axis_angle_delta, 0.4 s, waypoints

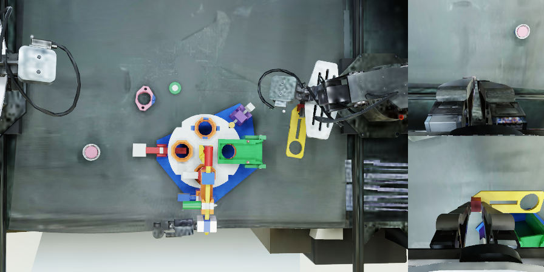R -35 -264 88, -2 10 -100, -99 17 4, 16. L -8 289 241, 0 -8 -100, -100 -1 0, 0. Camera -122 0 852, 3 -6 -100, 0 -100 6

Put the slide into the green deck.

right position: -4.1 2.2 7.6; rotation: 0.25 0.30 -0.92 29.8; gripper: 0.0
left position: 0.0 0.0 0.0
